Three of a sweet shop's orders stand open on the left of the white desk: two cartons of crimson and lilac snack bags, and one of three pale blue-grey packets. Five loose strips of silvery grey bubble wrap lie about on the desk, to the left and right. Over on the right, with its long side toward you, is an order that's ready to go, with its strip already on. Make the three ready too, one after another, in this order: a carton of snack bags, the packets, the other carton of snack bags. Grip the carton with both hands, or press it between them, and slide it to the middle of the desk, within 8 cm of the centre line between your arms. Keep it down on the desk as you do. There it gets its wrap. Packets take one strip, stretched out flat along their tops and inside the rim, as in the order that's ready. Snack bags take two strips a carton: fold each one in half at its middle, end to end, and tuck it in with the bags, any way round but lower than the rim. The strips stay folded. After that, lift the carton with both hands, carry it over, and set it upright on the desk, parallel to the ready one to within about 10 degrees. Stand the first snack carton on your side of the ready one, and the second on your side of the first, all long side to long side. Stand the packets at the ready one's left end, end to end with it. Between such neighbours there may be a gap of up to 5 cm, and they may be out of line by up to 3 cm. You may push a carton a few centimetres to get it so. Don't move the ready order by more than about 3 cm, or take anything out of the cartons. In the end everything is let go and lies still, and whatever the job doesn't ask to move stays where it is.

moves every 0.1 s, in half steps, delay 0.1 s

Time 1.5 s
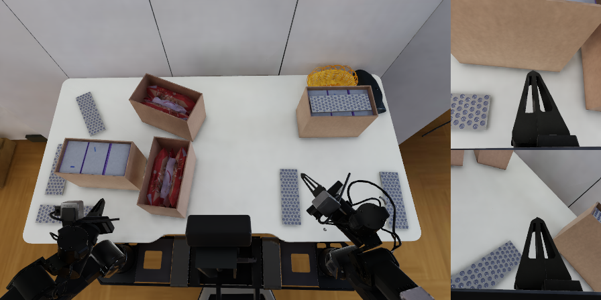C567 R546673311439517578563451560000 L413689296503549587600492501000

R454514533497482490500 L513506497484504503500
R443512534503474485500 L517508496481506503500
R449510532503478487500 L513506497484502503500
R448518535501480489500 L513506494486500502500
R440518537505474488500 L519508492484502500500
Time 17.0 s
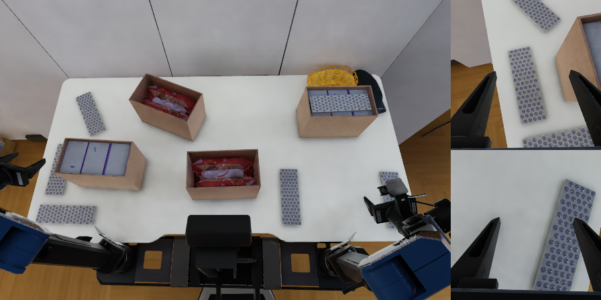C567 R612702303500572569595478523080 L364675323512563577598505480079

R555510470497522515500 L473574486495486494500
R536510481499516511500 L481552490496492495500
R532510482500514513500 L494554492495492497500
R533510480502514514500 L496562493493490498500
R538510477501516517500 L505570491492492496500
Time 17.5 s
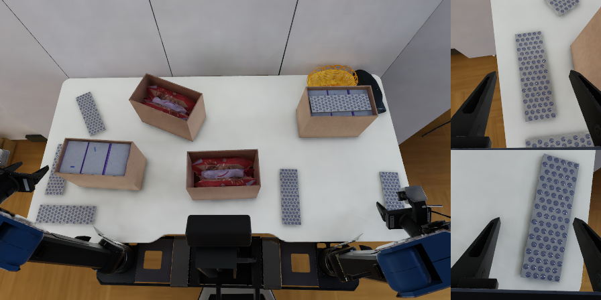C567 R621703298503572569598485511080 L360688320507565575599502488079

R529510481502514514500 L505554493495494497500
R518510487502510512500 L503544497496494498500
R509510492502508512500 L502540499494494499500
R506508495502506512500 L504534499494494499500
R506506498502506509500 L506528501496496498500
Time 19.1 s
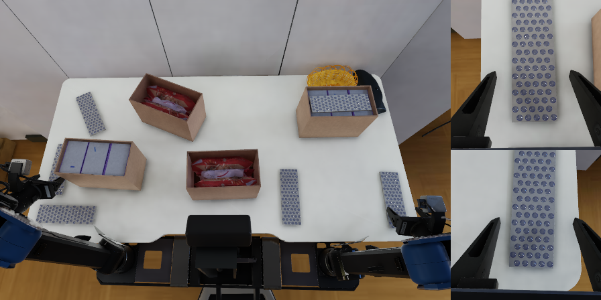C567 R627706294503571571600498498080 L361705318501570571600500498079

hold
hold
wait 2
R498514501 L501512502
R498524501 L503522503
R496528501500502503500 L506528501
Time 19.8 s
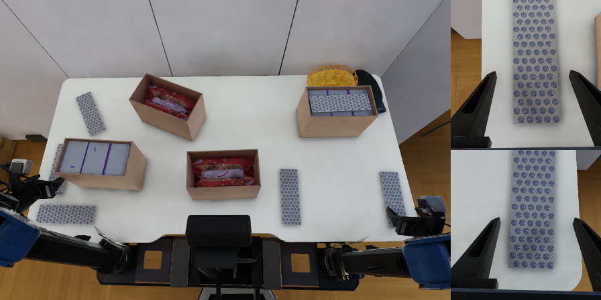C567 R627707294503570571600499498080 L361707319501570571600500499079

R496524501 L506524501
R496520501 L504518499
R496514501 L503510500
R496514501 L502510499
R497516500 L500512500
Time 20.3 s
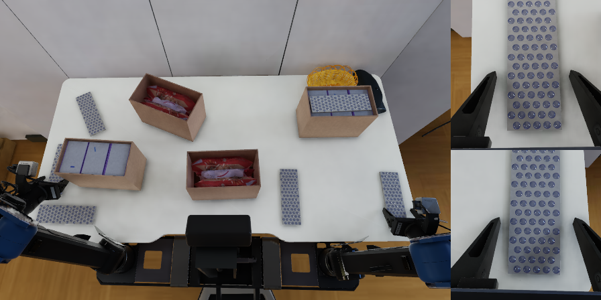C567 R627711294503570571600500496080 L362711319501570571600500498079

R497518500 L502516499
R497514500 L502512499
R497508500 L502506499
R499506498 L502504499
R499506498 L502506499
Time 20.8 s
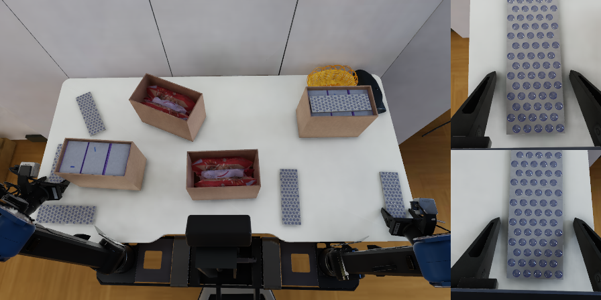C567 R627713294503570572600500496080 L361713319501570571600500498079

R499506498 L502504499
R499504498 L502504499
R499504498 L502504499
R499504498 L500504500
R499504498 L500504500
R499504498
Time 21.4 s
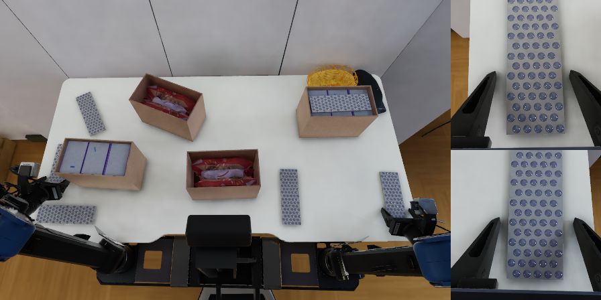C567 R627713294503570572600500496080 L361713319501570572600500499079

R499504498
R499504498
R499504498
R499504498
R499504498497502500467 L502504499498500501468
R499504498497502500467 L502504499498500501468
R497504497497500500479 L500504497497498500480
R497504497497500500493 L499504496497498500493
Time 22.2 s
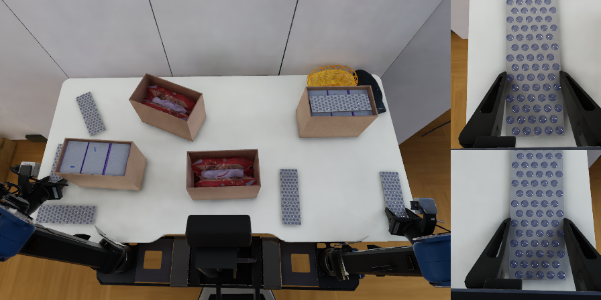C567 R627713295503569572600500495055 L362713320501569572600500498055

R497502497497500500493 L499504496497498500493
R497502497497500500493 L497502497497498500493
R497474497 L497470497
R497444497 L499438496
R497426500499494498490 L500408503504506502490
R501418507504486492490 L490388513511514507490
R493438514504480492490 L488394523511516507490
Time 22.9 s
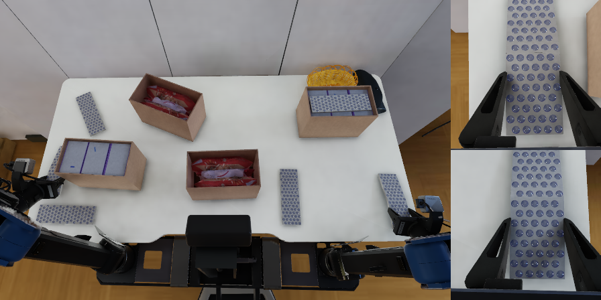C567 R625706294499572569600503499055 L363705318506573568600496496055

R483458517503478495490 L490404532509512505490
R475470520503476497490 L494410536509512505490
R484476516503484497490 L497436528509510505490
R480478517504484499490 L507440533508510506490
R471476519504480499490 L519438542505510503490
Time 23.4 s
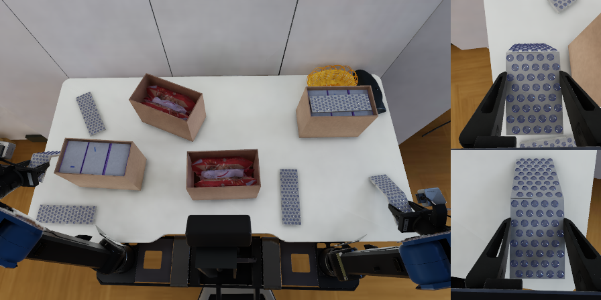C567 R621700296489573568599500515055 L362688324510571570599498487055

R465472524504476499490 L522424552508512506490
R477476519504484499490 L515440537508510506490
R474476519506482498490 L527448532507512505490
R465474521506478498490 L542448535504514502490
R459470523506476501490 L554440543505518503490
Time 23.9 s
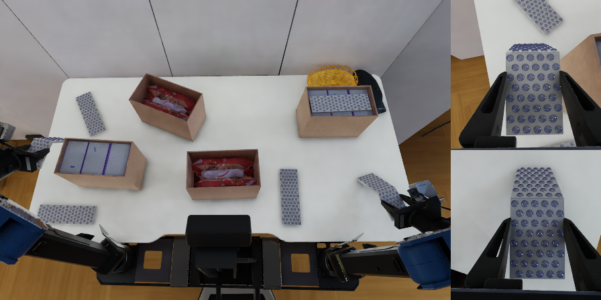C567 R614697300477573565595501532055 L367677332515571569598499479055

R473476517504484499490 L537452532508514504490
R471476519506484498490 L545460523507518502490
R464474519506480498490 L558462520504522502490
R455470521504476499490 L573454525506526501490
R470474517504482499490 L551462518507518502490
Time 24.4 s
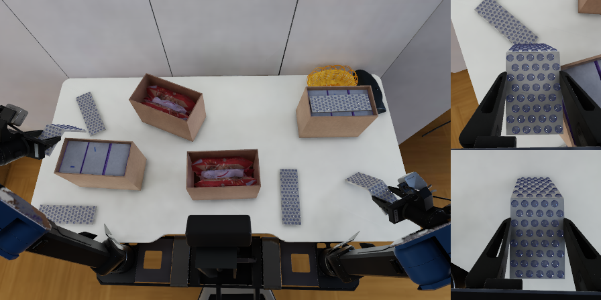C567 R606693303466572560588502547055 L379670338525571566594499465055

R469474516506482498490 L554468512507520502490
R463474518507478499490 L568468506506524501490
R453470521506474501490 L582464508507528499490
R469476516504484499490 L554470505507518499490
R467476514504484499490 L556474498507520499490
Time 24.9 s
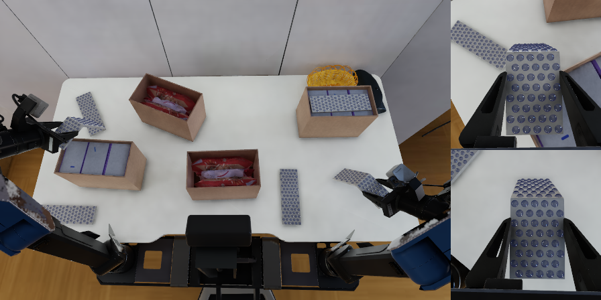C567 R598690307456572553578502562055 L393667341537571560586498450055

R457474515506478501490 L566474492507526499490
R452470517506474501490 L579470492507530499490
R449470517506474501490 L579472486510530500490
R446468519506472501490 L581474482510532500490
R449470517506474501490 L574478480507528499490
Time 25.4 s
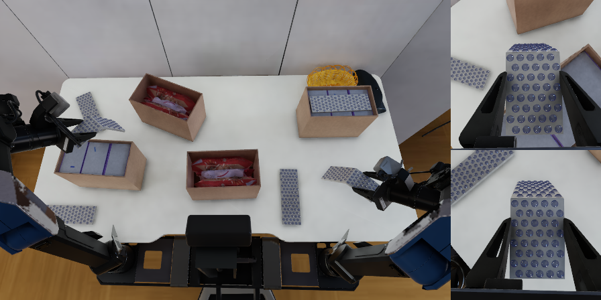C567 R588686309447572544565502576055 L408665339549570552574498432055

R445470515506472501490 L573484476506528498490
R439470514504470502490 L575488471506532498490
R448472512504474502490 L564488470506528498490
R443470513505474503490 L561490467506530498490
R436470514503470503490 L566494461507534499490
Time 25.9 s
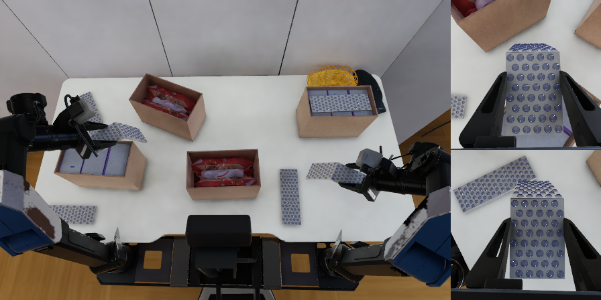C567 R576681312438572532546500589055 L423665334560570538555498417055

R446474511503474503490 L554494468504526499490
R444474510503474503490 L552496462504526499490
R432472512501470504490 L555500457504534499490
R442476509503474503490 L545498463504526499490
R444478508501476504490 L539498465503522497490
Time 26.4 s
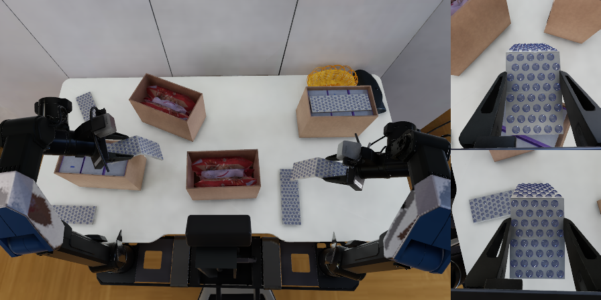C567 R563676315433572517524500597055 L436668326566571522533499405055

R443476506501476504490 L537500464506526498490
R443476506503476503490 L537500464505526496490
R461482504501484504490 L525494477503516497490
R468484503501488504490 L520494481503512497490
R470484504501490504490 L519494482505512496490
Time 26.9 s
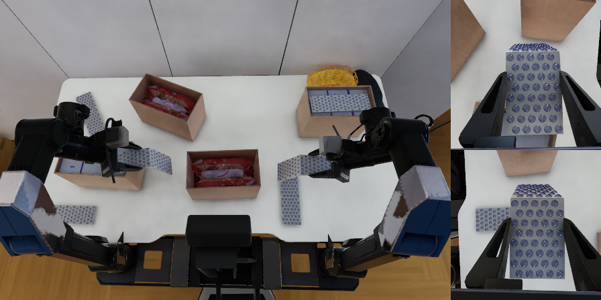C567 R553674316431572505508500600055 L442670319569572510516498401055

R468484503501490504490 L519494482505512496490
R474486500501492504490 L516492484505508496490
R477486501501492504490 L514492486505508496490
R479486499501494504490 L513492487505508496490
R479486499501494504490 L514490489505508496490
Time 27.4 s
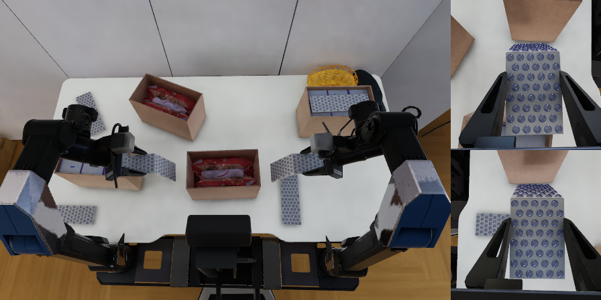C567 R548672317431572500500500600055 L445672316569572503507498400055

R479486499501494504490 L514490489505506496490
R483486501501494504490 L512490490505506496490
R489488499 L508490494506502495490
R493488498 L505488496506500495490
R493488498 L503486497506500495490
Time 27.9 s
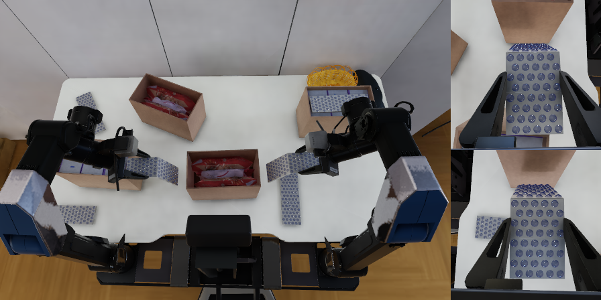C567 R545672317431572497496501600055 L447673314570572500504497400055

R494488499 L504486499507500496490
R494488499 L504486499506500498490
R497492497 L504486499506500498490
R499496498 L503488500
L503492500
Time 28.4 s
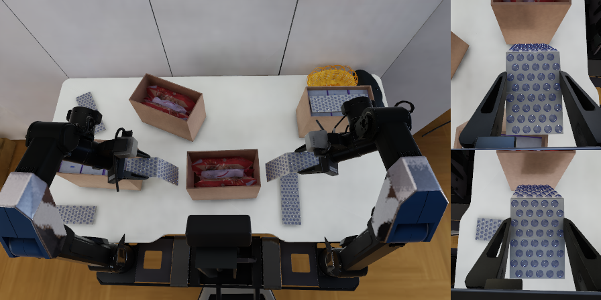C567 R545671317430571497496500600055 L447672314570571502504499400055

hold
hold
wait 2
R470498499 L528498500
R441498497 L557498500
R451496494506496501490 L546498496
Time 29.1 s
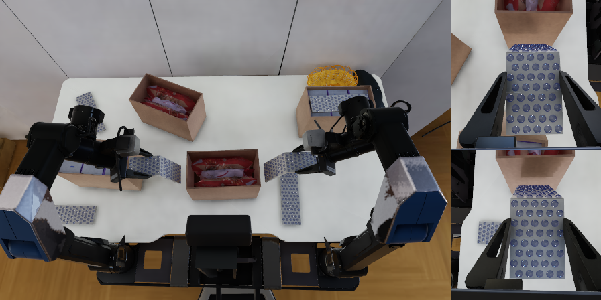C567 R542671317429571497498503600055 L451670314571571503506499400055

R448496491506494501490 L549500496
R438498494 L561502501
R430500493 L568502498
R428500492 L570504497
R427502493 L572506500
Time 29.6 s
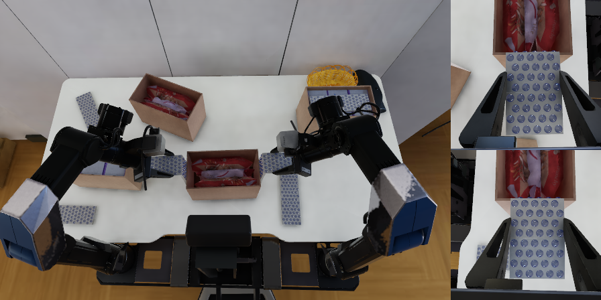C567 R527671317429570497497502600055 L465670315571571503505499400055

R430502493 L570506499
R430504493 L570510499
R425504494 L574510501
R442506496 L558506501
R451510497 L548512502
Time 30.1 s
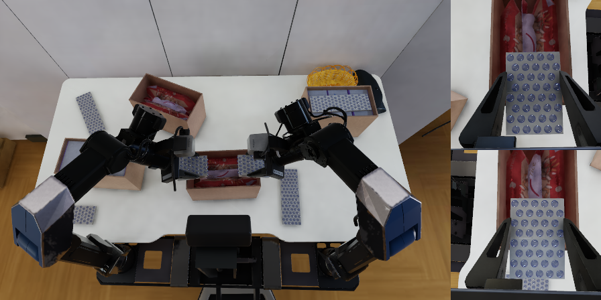C567 R511671315429570497496501600055 L481670314571571503504500400055

R453516500 L545516504
R467512501 L533514502
R484524500 L514524501
R494534502 L505532503
R497536500 L503538500
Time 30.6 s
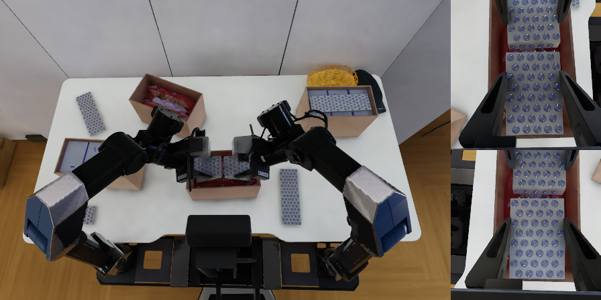C567 R504674315429570497495500600055 L489673315571570503503501400055

R497522500 L502526499
R500518500 L497522500
R501518502 L498520501
R503520500 L496522501
R501518502 L497522503
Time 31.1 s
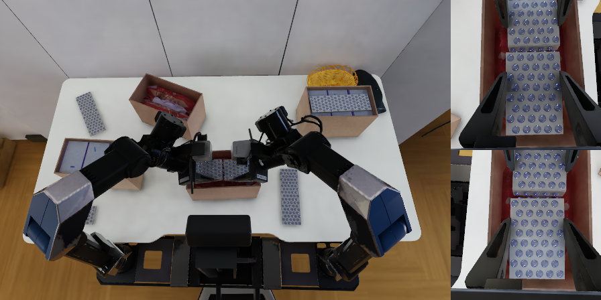C567 R503679315429570496495500600055 L489678315571570502503500400055

R501516502 L496522501
R503516503 L496522501
R503512503 L496516501
R501506502 L498510501
L500506503
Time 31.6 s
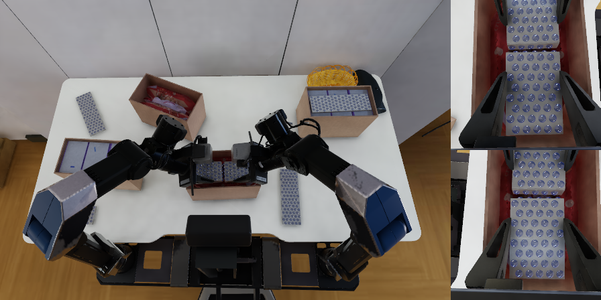C567 R504682315429570496495500600055 L489682314571571502503500400055

L500506503
L497506503
L497506503
L498504501
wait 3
R500500500500500500514 L500500500500500500514
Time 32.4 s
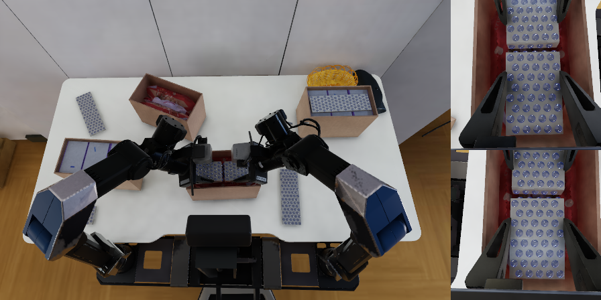C567 R504682315429570497495500600055 L489682314571571502503500400055

R500500500500500500512 L500498500500500500512
R503488500500500500508 L497486503500500500508
R506474501 L496474501
R508452501 L493454501
R511438501 L490440500
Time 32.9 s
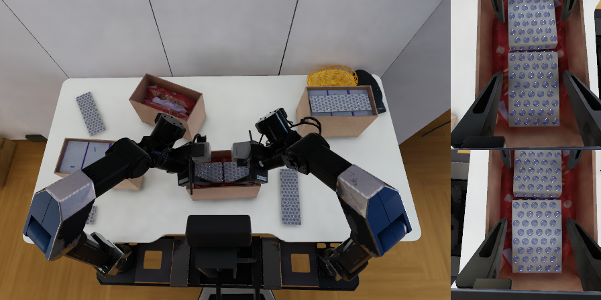C567 R504679315430571496495500600065 L488680314570571502504499400066

R507456502 L494456502
R501482502 L498478501
L499496498
hold
hold
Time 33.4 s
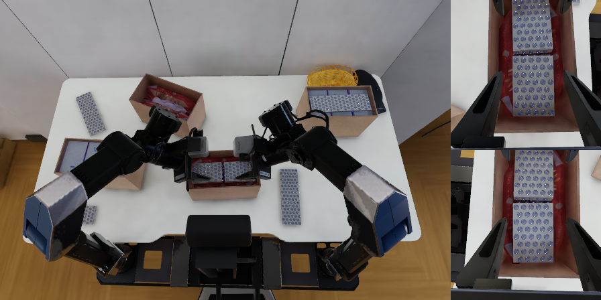C567 R505673315429571497496499600065 L487673315570571502504500400066

hold
hold
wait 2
R521498501509502495460 L476498499511498494460
R540498498519504489460 L452496498521496491460
R557492497527508485460 L428496495528492490460
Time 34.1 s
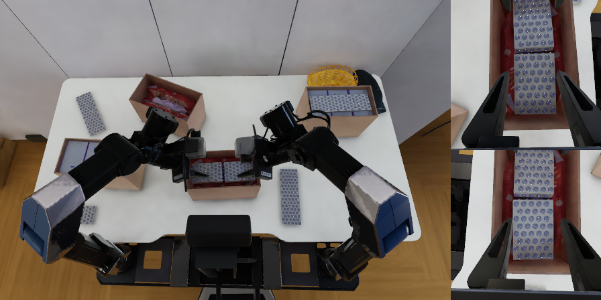C567 R508674316432574501496495600034 L483673315572569507504506400033

R564486496531508484467 L424496496531490487468
R543484495521504491479 L449500495519492492480
R540490495521504491500 L456510495519492492500
R551500499528506484500 L453518497528492490500
R550518500532506482500 L456538495528490490500
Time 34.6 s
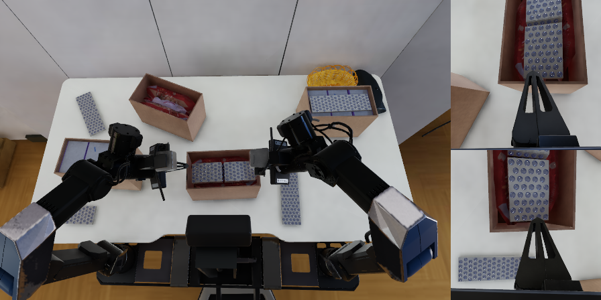C567 R519674315442579517498477597000 L471673315577559524511525404000

R537524501536504483500 L475542495527494488500
R517536499531504484500 L492546496521496491500
R501538494524500488500 L499542496513498494500
R492534496518498490500 L503534497512498495500
R495520497509500495500 L503520497
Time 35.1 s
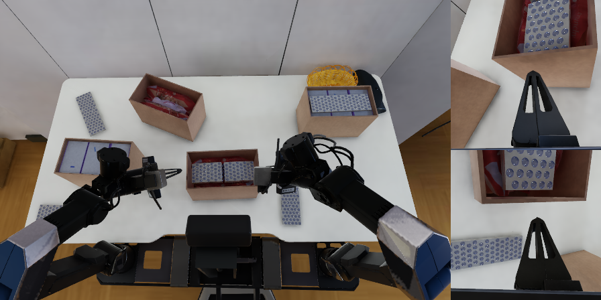C567 R526683317455580540496453588000 L467682315580545539518544412000

R485510497506498501500 L507516496503500497500
R480504501507498502500 L512512498503502497500
R482504500 L512514498502502499500
R483502498 L512508498
R483498501501500502500 L514502498
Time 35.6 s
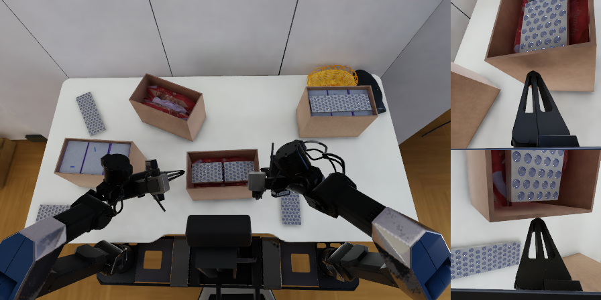C567 R523684316454578543496450587000 L469684315581543540518546413000

R481498503 L517500499502502499500
R481496503503498503500 L519500497
R480496501 L517500499
R479496499 L516500494
R479496499501496504500 L513502494499506498500
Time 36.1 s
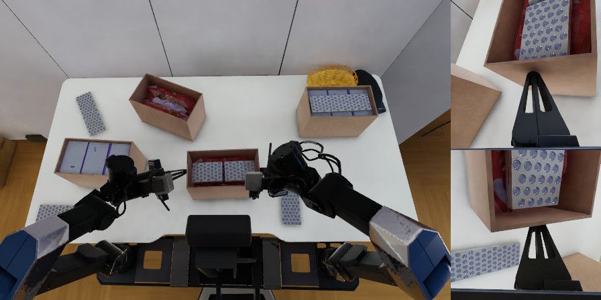C567 R522684317456578544497449586000 L470684315580543542520548414000

R479496497501494504500 L512502493499506498500
R479496497501494504500 L512502493499506498500
R477496498501494504500 L512502493499506498500
R479496497501494504500 L512502493499506498500
R479496497499494506500 L512502493499506498500
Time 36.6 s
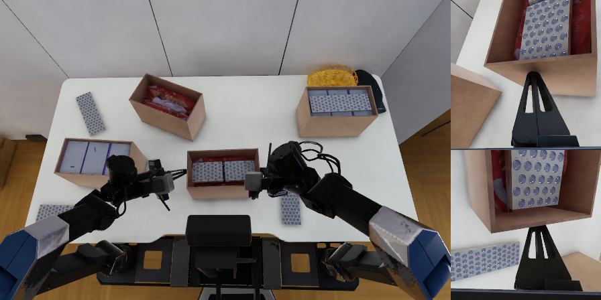C567 R522684317457578545497449586000 L471684315580543542520548414000

R477496498499494506500 L512502493499506498500
R477496498499494506500 L512502493499506498500
R479496497501494507500 L512502493499506498500
R479496497501494507500 L512502493499506498500
R477496498501494507500 L512502493499506498500
R477496498499494506500 L512502493499506498500
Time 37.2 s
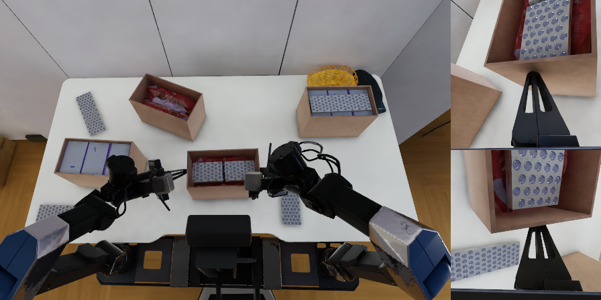C567 R522684317457578545497449586000 L471684315580543542520548414000

R479496497499494506500 L512502493499506498500
R480476498499494506500 L514484491499506498500
R480456498499494506500 L516464492499506498500
R506436501504494507500 L542440491499506496500
R529420504506496511500 L566418495503506495500
R551434505506498511500 L587426495508510491500
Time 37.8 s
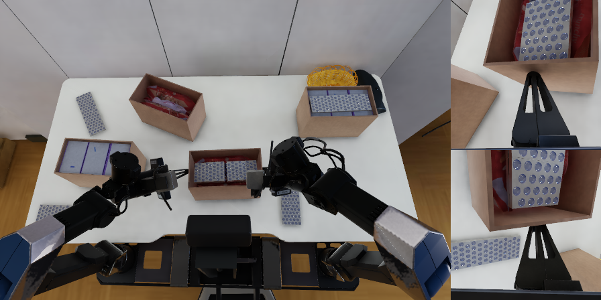C567 R525680316459581541494453588000 L474680315578547541519544412000

R556450505509498511500 L593450496508510491500
R558466504506496511500 L593474493505510493500
R557474502505498509500 L595478492503508495500
R561478504505500509500 L596476493504508492500
R561484501505498509500 L597476492505510491500
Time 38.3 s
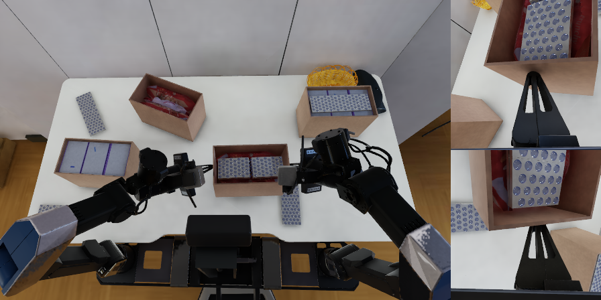C567 R542675316458581541495453588000 L491674315579546541519546413000

R561486501505498509500 L597476492505510491500
R562488500504500507500 L597476492504508489500
R562488500502500509500 L597474492504508489500
R564488502502500509500 L599476491504508489500
R565490503501502507500 L600476492502508490500
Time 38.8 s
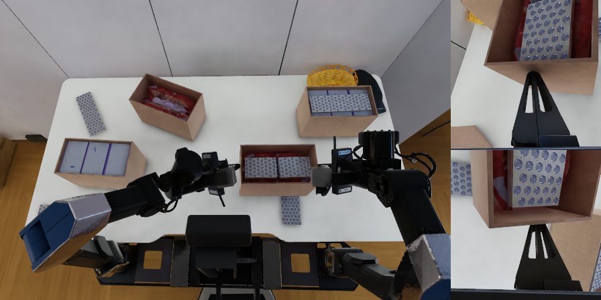C567 R560674316457580542495451587000 L509674316579546541518546413000

R562494503499502508500 L599478491502508490500
R562496503498502510500 L598478489504508492500
R563498504498502510500 L599478488502508490500
R563498504495502509500 L598478489502508490500
R563500504495502509500 L597478492502506490500
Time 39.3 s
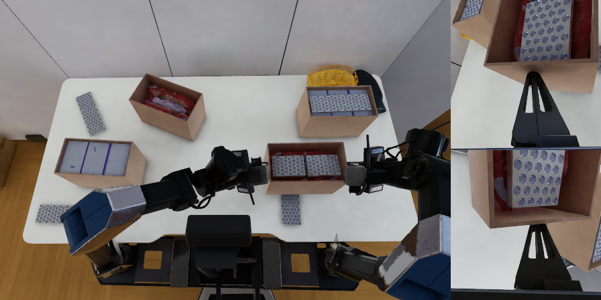C567 R579673317458580544495450586000 L527674317579546540517546413000

R563500507496502511500 L599476494502506490500
R563502507496504511500 L596476493502506490500
R561502511495502512500 L596478496502506490500
R561500517496502511500 L595478502502506490500
R559502521496502511500 L593478506502506490500
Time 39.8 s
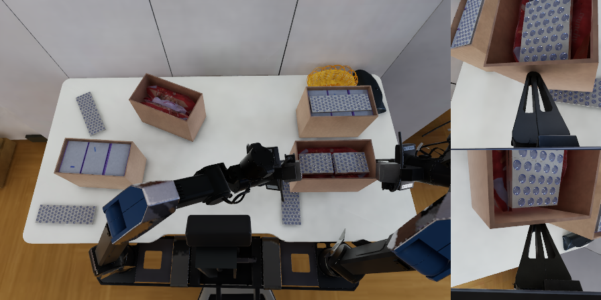C567 R597672319459580544496450586000 L546675320579547539516546413000

R545508538496500511500 L579484523502506490500
R532514554495500512500 L565488537502506490500
R520516559496498511500 L554488546502504490500
R502532558496496511500 L537504547502502490500
R489546556496496508500 L523520543502504490500
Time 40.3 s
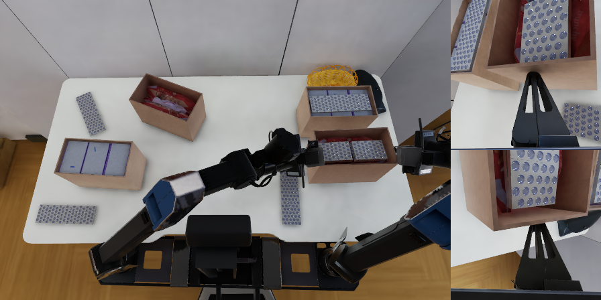C567 R611675331459579545498450586000 L559678331580547538516545412000

R480546545496496508500 L516522531504504492500
R478544524496496508500 L514518517504502492500
R479542509498496507500 L514516498504504492500
R477530504498496507500 L514516491502504493500
R487514500497496505500 L504510492500504497500
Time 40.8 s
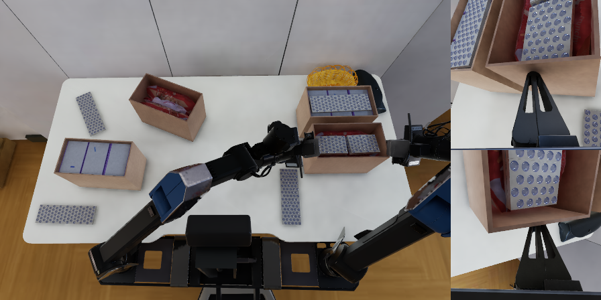C567 R611684337459579546499449586000 L560683337581543539517546413000

R497506500498498504500 L495510494498502501500
R503504500 L491510495
R507502502500500500500 L489508499
R511504501 L487502500
R514502501 L487494500
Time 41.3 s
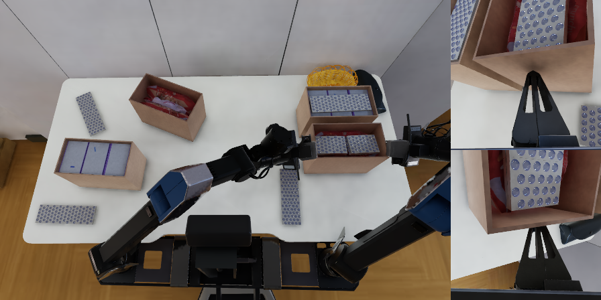C567 R611685337457578545498449586000 L558687336581545537515545412000

R517502502 L484494500
R518504500 L484496500
R513506500 L489496499
R507506502 L496496501
R501504502
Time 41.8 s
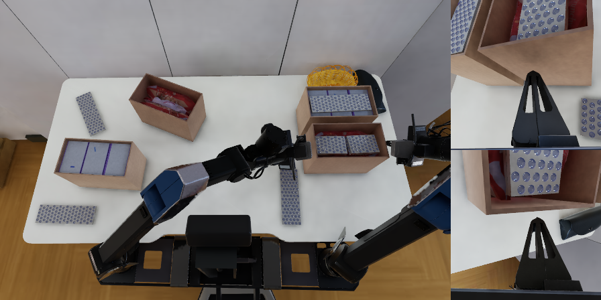C567 R614685337457578545498449586000 L555686336582544537516545412000

hold
hold
R509474505502504493500 L471490509498498504500
R518448509507508486500 L443484516495498509500
R515452508508508488500 L450482518495498507500
R489456506505504491500 L447478521495498504500
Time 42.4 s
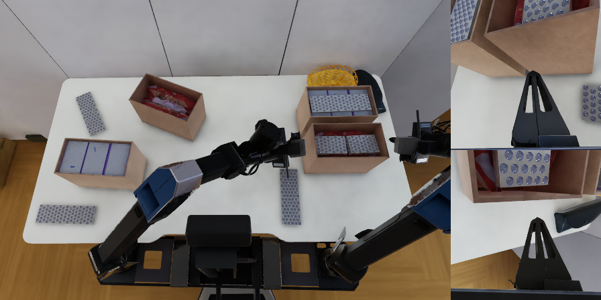C567 R616680339462579548499448585000 L550685338580548537514544411000

R468454506502504493500 L439486517494500508500
R454444510504502492500 L427490519492500512500
R464454507504498492500 L445484522495498507500
R454468507503496495500 L446482519495498504500
R441480507499498498500 L439488517494500505500
